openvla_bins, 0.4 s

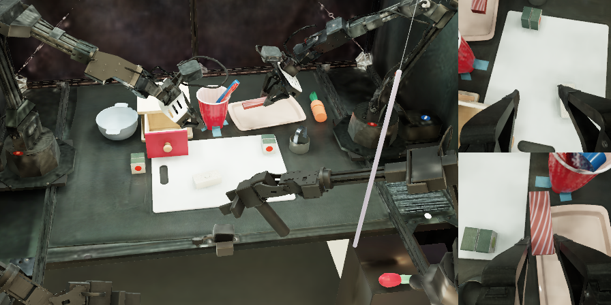R 101 -150 1494, -65 65 39, -24 -67 70, 24. L -81 -83 1327, 63 39 67, 38 60 -71, 43. Camera 938, 0 -78 -63

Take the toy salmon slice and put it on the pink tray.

152 117 167 126 139 126 39 128 128 128 128 128 128 182
